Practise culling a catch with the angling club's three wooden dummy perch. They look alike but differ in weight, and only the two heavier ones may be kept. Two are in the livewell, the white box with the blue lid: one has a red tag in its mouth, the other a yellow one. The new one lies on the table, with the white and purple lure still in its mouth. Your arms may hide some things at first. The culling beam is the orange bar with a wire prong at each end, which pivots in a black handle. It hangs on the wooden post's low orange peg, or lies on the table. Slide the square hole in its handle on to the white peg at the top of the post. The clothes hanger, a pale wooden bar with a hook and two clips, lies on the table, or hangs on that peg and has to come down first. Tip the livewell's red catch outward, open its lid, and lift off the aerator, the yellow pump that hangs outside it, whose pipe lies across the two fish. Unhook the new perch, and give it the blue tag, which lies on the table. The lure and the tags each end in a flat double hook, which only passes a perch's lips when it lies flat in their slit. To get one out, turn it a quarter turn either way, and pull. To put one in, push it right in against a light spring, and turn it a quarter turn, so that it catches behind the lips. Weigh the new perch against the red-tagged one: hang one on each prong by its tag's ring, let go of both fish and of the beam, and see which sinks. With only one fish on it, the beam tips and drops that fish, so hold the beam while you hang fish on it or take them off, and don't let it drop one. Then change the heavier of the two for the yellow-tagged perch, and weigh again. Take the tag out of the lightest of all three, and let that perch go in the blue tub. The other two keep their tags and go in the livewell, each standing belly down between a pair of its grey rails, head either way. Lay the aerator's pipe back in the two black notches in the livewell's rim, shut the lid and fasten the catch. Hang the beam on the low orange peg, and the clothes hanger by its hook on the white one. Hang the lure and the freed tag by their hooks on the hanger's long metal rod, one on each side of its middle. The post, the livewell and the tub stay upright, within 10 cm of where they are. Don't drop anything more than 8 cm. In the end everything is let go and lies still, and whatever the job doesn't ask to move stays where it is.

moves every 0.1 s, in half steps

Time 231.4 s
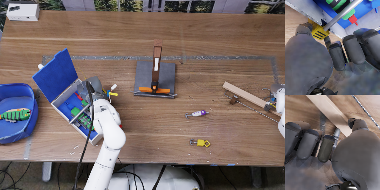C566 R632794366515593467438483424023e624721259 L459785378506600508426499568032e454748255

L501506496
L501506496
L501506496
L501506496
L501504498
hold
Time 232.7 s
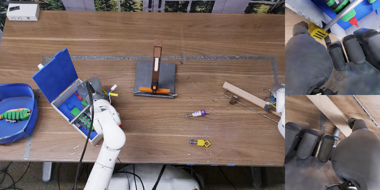C566 R632794366515593467438483424023e624721259 L460786378506600507426500568048e454748255

hold
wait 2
L500468500
L500436500
L496402493514508495493
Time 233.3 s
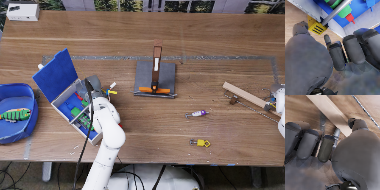C566 R632794366515593467438483424023e624721259 L460778377507600507427500568047e453748254

L494392478523514492493
L484392460527514491486
L483388456532516490490
L480388451532518488486
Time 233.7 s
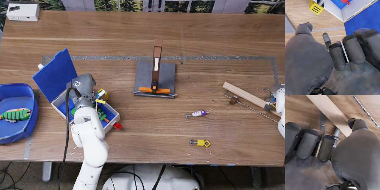C566 R632794366515593467438483424023e624721259 L458757370516596525435491576029e443749242

L478388451532516488490
L476386452532516490486
L476388452532516490491
L474388451532516490486
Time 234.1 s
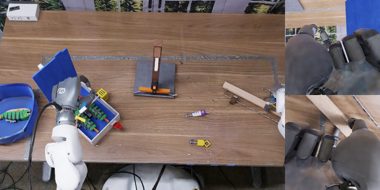C566 R632794366515593467438483424023e624721259 L456735360530586542445480581005e435746226

L472390451532516490490
L466388458531516492500
L461390462529516493500
L440408500521520506500e442480515
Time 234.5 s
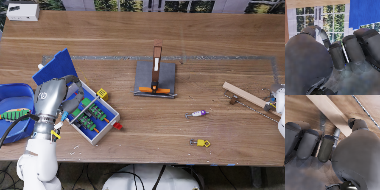C566 R632794366515593467438483424023e624721259 L452714353542574552456467583000e430742217

L422430535512524518500e409474566
L418466558502516523500
L431492564496510524500
L448508562492510521500
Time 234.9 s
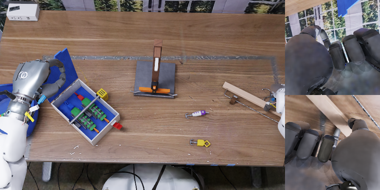C566 R632794366515593467438483424023e624721259 L440709363537580547473461588000e414737230

L468502541494506513500
L470508542492506512500
L469514552491510518500
L456516563490508520500
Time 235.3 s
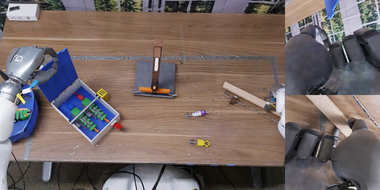C566 R632794366515593467438483424023e624721259 L433710372530586541482463591000e406730241

L472510540494506513500
L474512541492506512500
L469516552491510518500
L458514561490510520500
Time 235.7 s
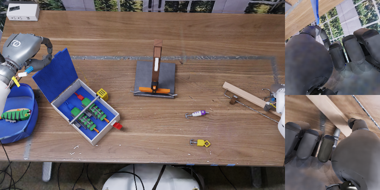C566 R632794366515593467438483424023e624721259 L427713382521591535492466594000e400721252

L472510540492506512500
L473516538492504512500
L470524550491508518500
L462524556490508520500
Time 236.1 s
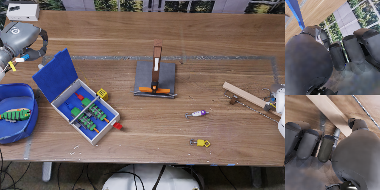C566 R632794366515593467438483424023e624721259 L420716391512595529500471596000e397713262

L473516538492506512500
L486526519496502505500
L494538509
L499540504
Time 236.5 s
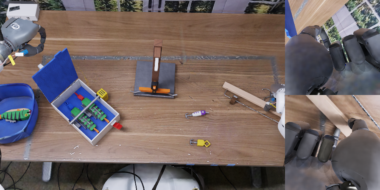C566 R632794366515593467438483424023e624721259 L417721395509596527503473596000e397710266

L501536502498502501500e499498498
L499528502e498494499
L498522501
L499518502
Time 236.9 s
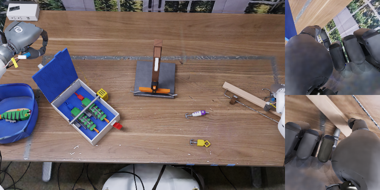C566 R632794366515593467438483424023e624721259 L417725395508596527504473596000e397710266

L498518501
L499520502
L499520502
L502514501
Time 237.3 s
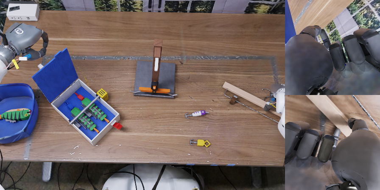C566 R632794366515593467438483424023e624721259 L417728396508596526504473596000e397710266

L502508501
L502504501
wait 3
L521504483498500501500
L541504465
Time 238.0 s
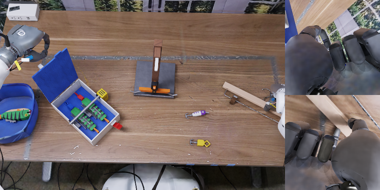C566 R632794366515593467438483424023e624721259 L419729394508596525503474597000e397712264

L556500453
L557496449
L547496457
L549500457
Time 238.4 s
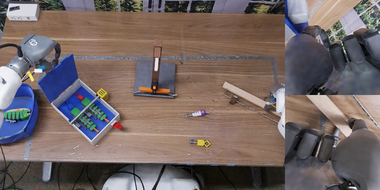C566 R632794366515593467438483424023e624721259 L429730385508597525503475597000e397716256

L552504452
L558510447
L557516449
L555520449
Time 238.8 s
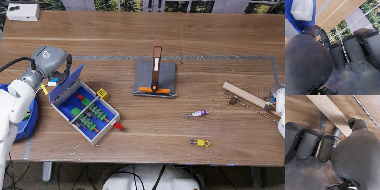C566 R632794366515593467438483424023e624721259 L439733376508596525503474597000e399721248

L555522451
L552528452
L550534454
L547534457
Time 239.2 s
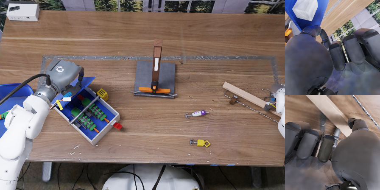C566 R632794366515593467438483424023e624721259 L449739367507596525503474597000e401725239

L547540459
L547546459e510510457
L541546464e508506463
L538548467
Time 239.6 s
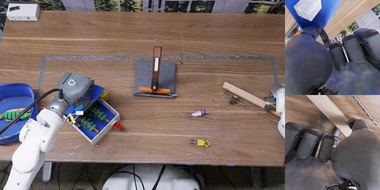C566 R632794366515593467438483424023e624721259 L456747360507596526504474596000e404728232

L538554467
L534552468
L531556471
L527560476
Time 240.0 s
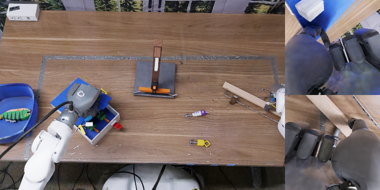C566 R632794366515593467438483424023e624721259 L462757355507596526504473596000e407730226

L525558476
L520564479
L517568484
L515566483
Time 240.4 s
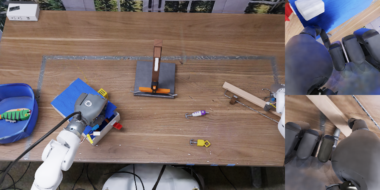C566 R632794366515593467438483424023e624721259 L465769352508596526504474596000e409732222

L512560487
L508556492
L504538493
L504526495
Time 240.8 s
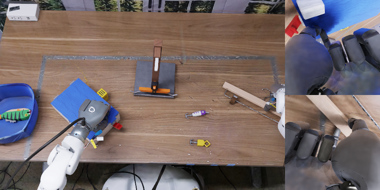C566 R632794366515593467438483424023e624721259 L467778351508596525504474597000e411733221

L502520499
L501520498
L500512500
L500504500
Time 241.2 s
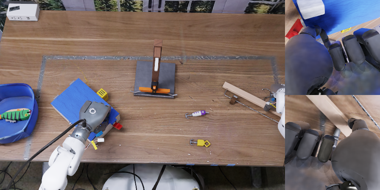C566 R632794366515593467438483424023e624721259 L467781350508596525504474597000e412733221

hold
L500490500
L500478500
L500460500
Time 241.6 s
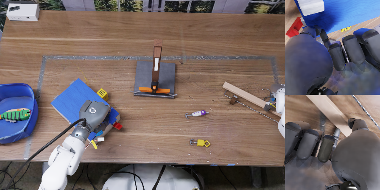C566 R632794366515593467438483424023e624721259 L467778350508597525504475597000e411733221

L499452502
L499468502
L499486502
hold
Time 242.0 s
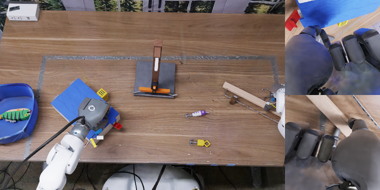C566 R632794366515593467438483424023e624721259 L467774350508596525504474597000e410732222

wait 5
L511500491499514510500
L522500479497526518500
L531496477496532522500
L533498478496532522500
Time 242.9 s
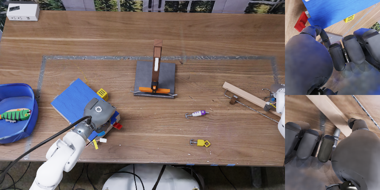C566 R632794366515593467438483424023e624721259 L471774346500598522523479595000e405728226

L533498478496532522500
L533498478496532524500
L533498478496532524500
L533496478496532522500
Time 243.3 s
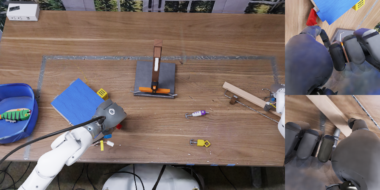C566 R632794366515593467438483424023e624721259 L477774342488597520547488588000e401724236

L534500476496532522500
L533502478496532522500
L530522481497528518500
L525540486498524516500
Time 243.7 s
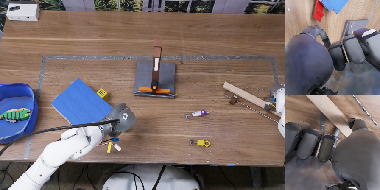C566 R632794366515593467438483424023e624721259 L483776338479595521565498576000e400723245

L510562492497512510500
L502566499
L493550504
L488530507
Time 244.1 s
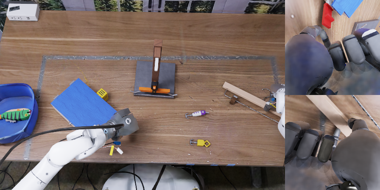C566 R632794366515593467438483424023e624721259 L482786338477595521567500574000e401724247

L483498518
L478478521
L477468523
L475470524
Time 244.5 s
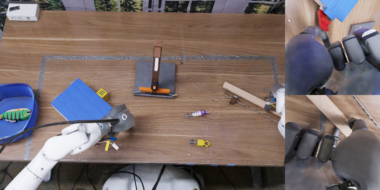C566 R632794366515593467438483424023e624721259 L479782341477595521568500574000e400723248

L478480521
L483486518
L489494511
L494498507
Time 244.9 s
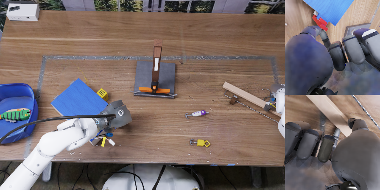C566 R632794366515593467438483424023e624721259 L477780343477595521567500574000e399721250

L505494495
L516488488
L518462486
L513438489
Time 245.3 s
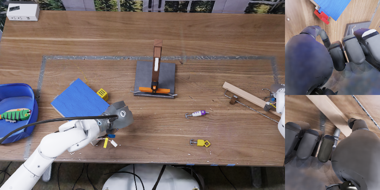C566 R632794366515593467438483424023e624721259 L479775340477595520567501574000e399721249

L504452499
L501480504
hold
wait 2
R499470502
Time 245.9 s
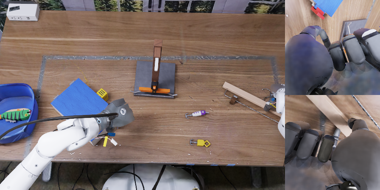C566 R631794366515593466438482424023e624721259 L479771341477595521567500574000e398720250

R498440501
R502426507
R486424513516494496490
R464430509522488496490
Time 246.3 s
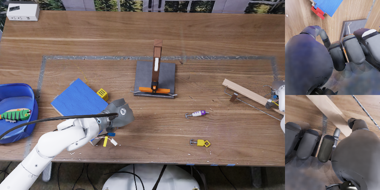C566 R628783365516594470440485422023e626719256 L479771341477595521567500574000e398720250

R458438503520486495490
R456444500522488494490
R449444503527486493490
R449452498522486494490
